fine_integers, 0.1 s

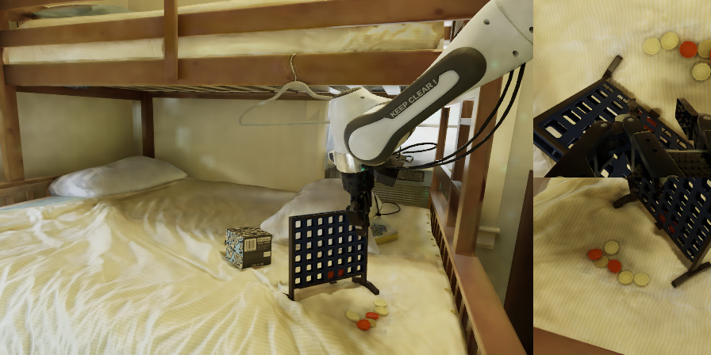R 592 -142 296, -3 -30 -95, -26 92 -29, 41. Camera 189 596 572, 71 -68 -19, -69 -72 4
59177,-14231,29570,4004,-30137,4613,4064

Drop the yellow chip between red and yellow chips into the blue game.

57518,-13785,26125,6639,-27753,5360,4047
